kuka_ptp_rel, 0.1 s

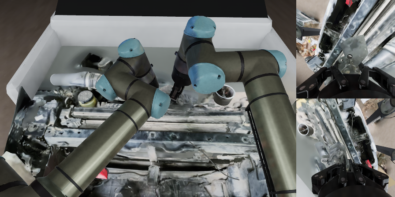R joints 95 -78 63 -82 -84 -59, 583 -91 384, 9 11 -99, -91 42 -4, 14. L joints 55 -70 69 -103 -104 19, 615 -33 298, 6 -32 -95, 82 56 -14, 72. Camera 79 -9 953, 66 2 -75, 4 -100 0

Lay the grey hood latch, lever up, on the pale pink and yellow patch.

R: GRIP(0.0)
L: GRIP(32.9)
